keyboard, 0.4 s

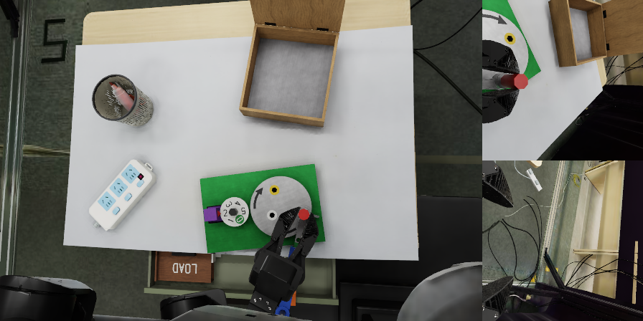R 560 670 323, -20 57 80, 97 0 24, 92. L -9 769 -26, 35 59 72, 90 0 -44, 20. Camera 865, -17 98 10, 99 17 0

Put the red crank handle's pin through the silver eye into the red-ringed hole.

L> a1 f2 x15
